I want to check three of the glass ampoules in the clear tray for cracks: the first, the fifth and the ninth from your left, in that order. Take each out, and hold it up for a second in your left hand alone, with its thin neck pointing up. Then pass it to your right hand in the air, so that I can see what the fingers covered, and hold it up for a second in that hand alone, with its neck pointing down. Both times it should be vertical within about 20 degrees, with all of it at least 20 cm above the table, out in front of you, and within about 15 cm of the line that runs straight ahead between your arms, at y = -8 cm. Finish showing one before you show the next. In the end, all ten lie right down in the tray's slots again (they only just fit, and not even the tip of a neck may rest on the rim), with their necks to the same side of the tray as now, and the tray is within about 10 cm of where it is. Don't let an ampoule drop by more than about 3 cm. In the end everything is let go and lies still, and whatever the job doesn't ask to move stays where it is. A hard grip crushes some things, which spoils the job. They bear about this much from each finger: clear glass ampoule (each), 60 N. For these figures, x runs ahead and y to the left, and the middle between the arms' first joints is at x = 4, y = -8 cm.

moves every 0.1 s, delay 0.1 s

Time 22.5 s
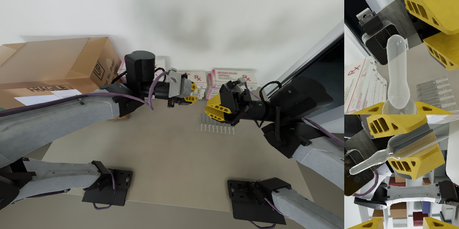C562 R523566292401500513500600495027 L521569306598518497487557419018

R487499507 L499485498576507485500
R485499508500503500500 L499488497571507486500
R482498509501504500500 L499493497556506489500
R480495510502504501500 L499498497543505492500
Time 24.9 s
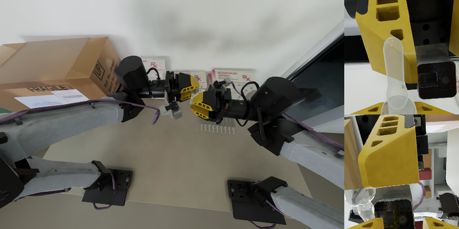C562 R514568296402502519501600492027 L520562306600498498502600504018

R500494499503500501500 L504514495494502505500
R500494499503500501500 L504515495494502505500
R502499498503500501500 L504507495494502505500
R505503497503500501500 L504500495494502505500
R510503496503500501500 L504501495494502505500
R515505494 L504503495495501505500
R518506492 L503508495495501504500
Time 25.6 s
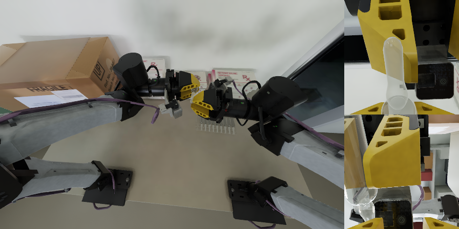C562 R514566296402500519499600496027 L520560306600499497501600502018

R520506490 L503510495495501504500
R515513490494498498500 L502507497498501502500
R510524494488497496500 L500504500
R506531496485497495500 L500502501
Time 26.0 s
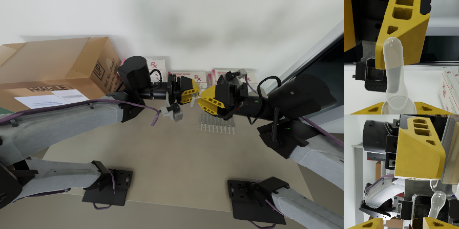C562 R518558294402493519495600509027 L521566304600504496496600497018

R505532497485498495500 L500500500
R504532498485498495500 L500494501503500497500
R505532499485499495500 L500490500503499497500
R505532499485499495500 L500488500504499496500
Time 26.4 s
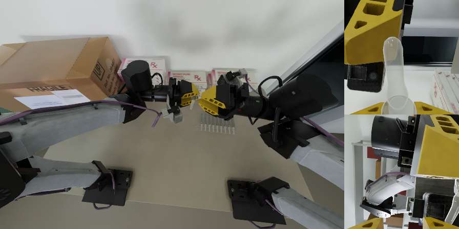C562 R518558293402493518495600508027 L521569304600506495494600495018

R505532499485499495500 L500488500504499496500
R504531498485499495500 L500487501504499496500
R502529498486499495500 L500486501503499496500
R501523498489499496500 L500487501503499497500
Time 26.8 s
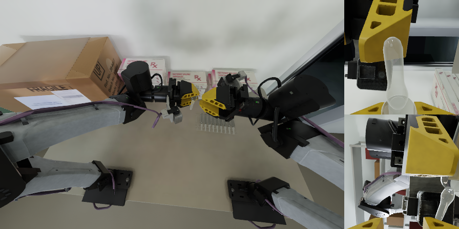C562 R519561294402496518497600503027 L521569304600505496495600496018

R500514499493500498500 L500489501
R500508500496500499500 L500491501
R500503500 L500491500
L500492500
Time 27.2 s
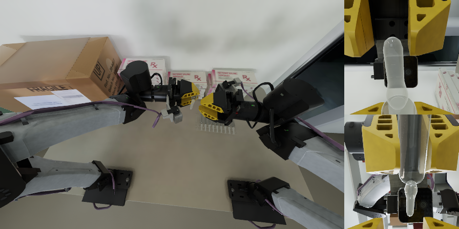C562 R519566293402500518499600495027 L521568304600504496496600497018

L500492500
L500494500
L499495500
L499497500
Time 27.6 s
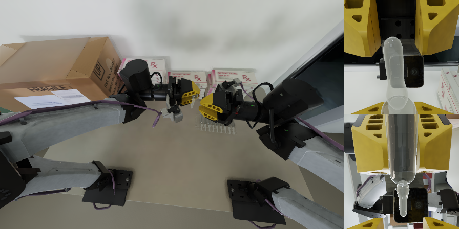C562 R519566293402500518499600494027 L521566304600503495497600498018

hold
hold
hold
hold
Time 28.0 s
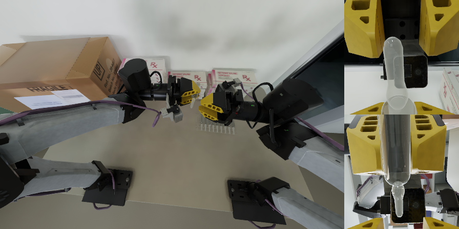C562 R519566293402500518499600494027 L521566304600503496497600498018

hold
R497498501
R494498503
R488498505
R484497507
R483496508
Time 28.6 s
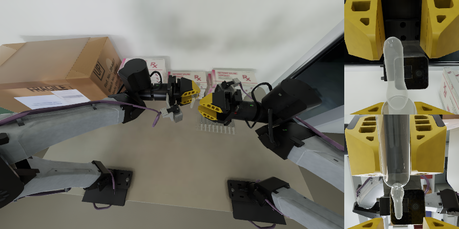C562 R518567294402501518499600494027 L521566304600503496497600498018

R486493508
R491493507
R494494506
R496494505
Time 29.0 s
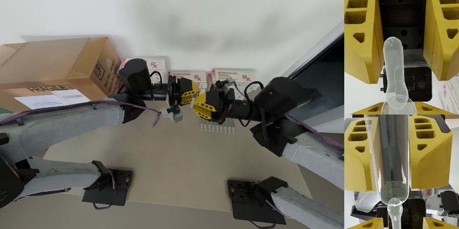C562 R515567295402501518500600494027 L521566304600503496497600498018

R496494504
R496495503
R496495503
R497496502
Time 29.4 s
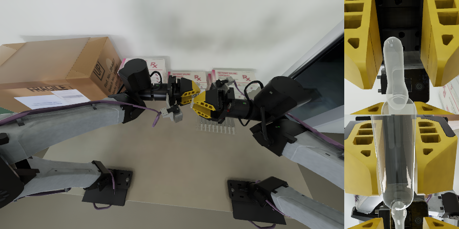C562 R514566295402501518499600494027 L521566304600503496497600498018

R498498502
hold
hold
hold
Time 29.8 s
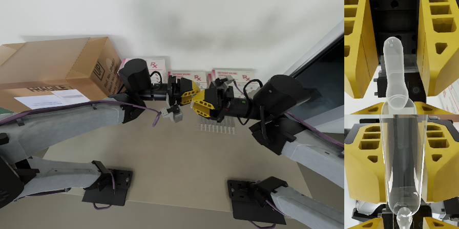C562 R514566296402500518499600495027 L521566304600503496497600498018

hold
hold
R499500499501500500478
R499500499500500500478
R499501499500500500490
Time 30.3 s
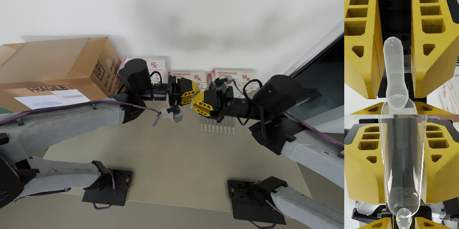C562 R514566296402500518499600495007 L521566304600503496497600498018

hold
hold
hold
L500501500500500500523
L500501500500500500523
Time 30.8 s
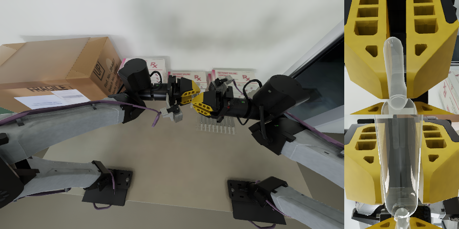C562 R514566296402500518499600495007 L521566304600503496497600498024

L500501500500501500515
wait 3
L493501500
L484501500
L473501500
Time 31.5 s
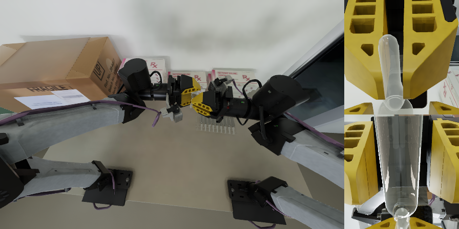C562 R513565296402500518499600495007 L520566305600503496497600498039

L464501498
R500502500506499498500 L462501496
R500502499513499496500 L464503494
R500501499528497493500 L472505493498503501500
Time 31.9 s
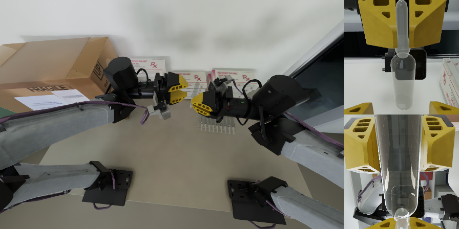C562 R513565295402500518500600499007 L509564307600502499498600499039

R500501499541495490500 L478506492498503501500
R499500499556494487500 L486506492498503501500
R500498500566493485500 L490507493498503501500
R500499500572492483500 L494507495497503501500
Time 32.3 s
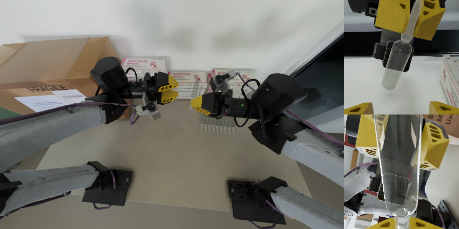C562 R513566295401503516508593535007 L504564306600501498499600500039

R501500500575492482500 L496507495497502501500
R501502500571492482500 L497507496497502501500
R501504499566492483500 L497507496498501501500
R501503499552493486500 L497507496
